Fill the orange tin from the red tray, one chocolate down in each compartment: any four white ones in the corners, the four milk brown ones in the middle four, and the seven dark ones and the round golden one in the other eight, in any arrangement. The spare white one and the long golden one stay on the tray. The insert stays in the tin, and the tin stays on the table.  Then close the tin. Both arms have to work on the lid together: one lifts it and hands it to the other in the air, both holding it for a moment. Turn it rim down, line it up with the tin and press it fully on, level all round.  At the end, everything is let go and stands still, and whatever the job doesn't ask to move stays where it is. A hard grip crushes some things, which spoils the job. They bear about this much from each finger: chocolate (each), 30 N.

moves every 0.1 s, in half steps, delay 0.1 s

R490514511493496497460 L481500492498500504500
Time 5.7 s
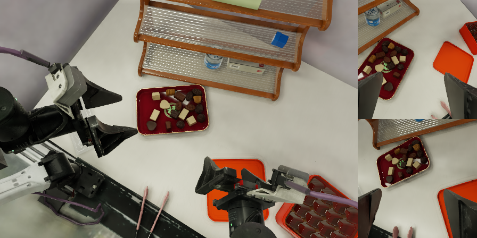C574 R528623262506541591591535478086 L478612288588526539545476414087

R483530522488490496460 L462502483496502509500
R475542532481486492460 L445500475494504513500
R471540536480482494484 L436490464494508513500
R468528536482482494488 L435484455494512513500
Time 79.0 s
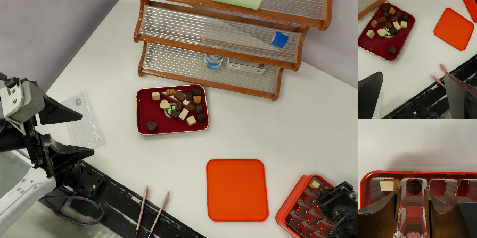C574 R614678245545570555578499437031 L458613278584544532545476414087

R500478500
R501464502
R504452502
R503428505
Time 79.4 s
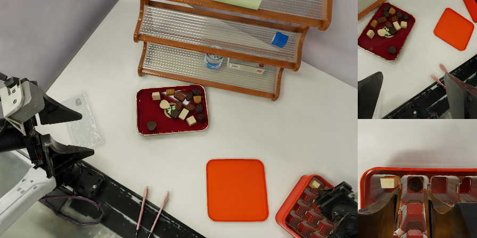C574 R613679245543572554578500437031 L458613278584544532545476414087

R505408509506500494500
R494404520506494494500
R479414527504490495500
R460434531502486499500
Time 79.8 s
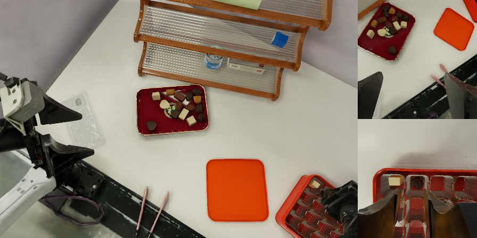C574 R612669246543571555579500439031 L458613278584544532545476414087

R450446533498484501500
R448452534497482499500
R447450536499478498500
R443456541498472497500
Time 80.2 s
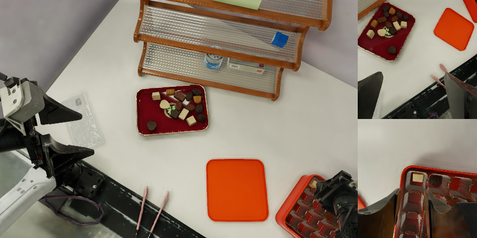C574 R603665252534574558586501448031 L458613278584544532545476414087

R438462544495464496500
R432466550495456496507
R430474554493452497507
R428484555492450498506
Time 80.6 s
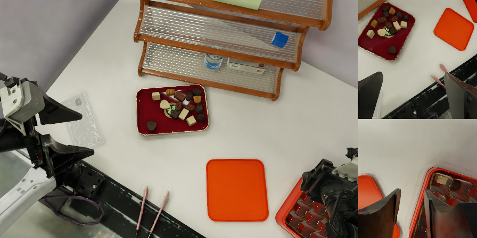C574 R592662259524576560593499464034 L458613278584544532545476414087

R425492554490448499500
R424492553490446499500
R424488553492446498500
R424486555492448498500
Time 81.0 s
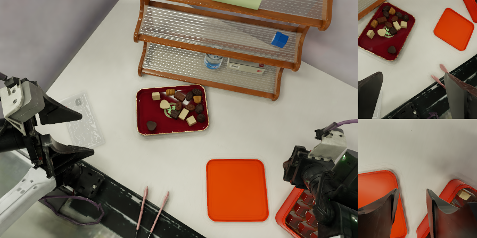C574 R580663267509580559599498488037 L458613278584544532545476414087

R423488554492448498500
R423492554492448498500
R423494551492448498500
R425496550493450497500
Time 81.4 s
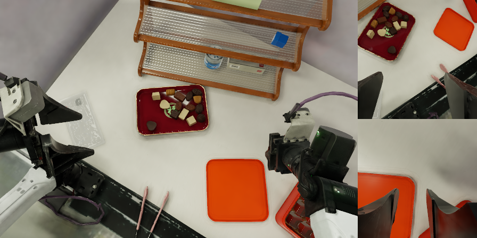C574 R568664275495584555599498513037 L458613278584544532545476414087

R425494550493450497500
R426494547495452496500
R427494546495454496500
R431496541495456496500
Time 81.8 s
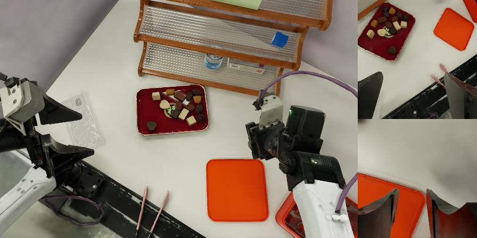C574 R556665283484586548593497536037 L458613278584544532545476414087

R436496541493458497500
R439496539493460497500
R440496536493460497500
R440498532493462497500
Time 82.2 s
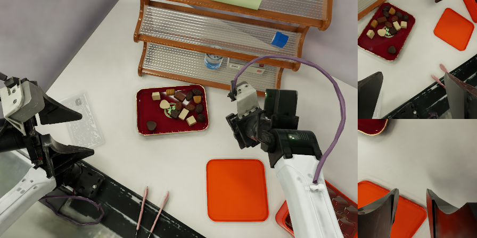C574 R547667290478589541585496553037 L458613278584544532545476414087

R440498529493462497500
R444498527495464499500
R448496526495464499500
R451496523495466499494
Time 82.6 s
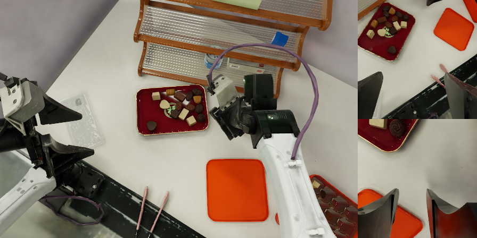C574 R538669296474590534574496567037 L458613278584544532545476414087

R451496523495468499494
R451502520493470500500
R450506518493472500500
R455512518493476500500
